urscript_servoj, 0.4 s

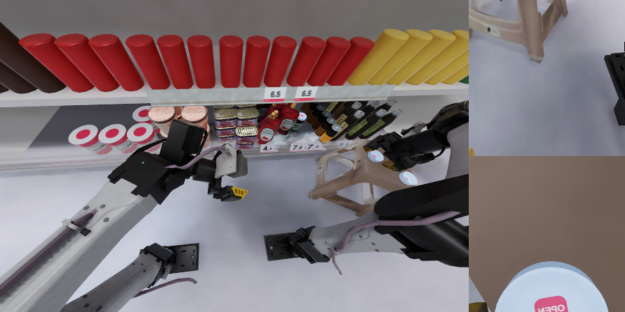R joints -51 105 104 -70 -1 8, 261 -551 171, 22 -23 -95, -85 -53 -7, 61. L joints -29 74 62 -39 57 45, 198 -37 222, -10 -90 -43, -99 10 1, 69. Camera 77 11 572, 48 -8 -87, -9 -100 4
servoj([-0.8970, 1.8391, 1.8114, -1.2208, -0.0212, 0.1332]) # right
rq_move(89) # right
servoj([-0.5093, 1.2837, 1.0759, -0.6819, 0.9894, 0.7829]) # left
rq_move(67) # left

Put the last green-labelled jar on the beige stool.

servoj([-0.8846, 1.8583, 2.0043, -1.3910, -0.0254, 0.1410]) # right
rq_move(87) # right
rq_move(66) # left
